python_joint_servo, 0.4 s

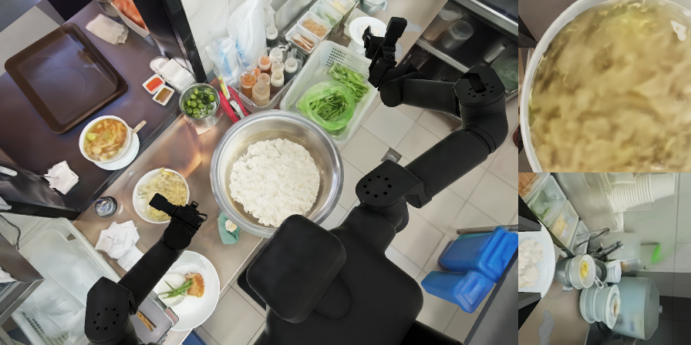R joints -52 -110 96 -99 -112 -33 -36, 298 -820 259, 48 -83 -27, -87 -50 0, 60. L joints 90 151 50 -103 153 -8 53, 441 106 11, 28 4 -96, 15 -99 1, 75. Camera 163 8 1059, 16 -19 -97, -77 -63 0
right.servo_j([-0.916, -1.917, 1.682, -1.735, -1.959, -0.571, -0.632])
right.gripper.move(0.060)
left.servo_j([1.572, 2.634, 0.881, -1.801, 2.673, -0.143, 0.918])
left.gripper.move(0.075)

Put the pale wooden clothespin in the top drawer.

left.servo_j([1.500, 2.573, 0.896, -1.929, 2.686, -0.156, 0.981])
left.gripper.move(0.068)
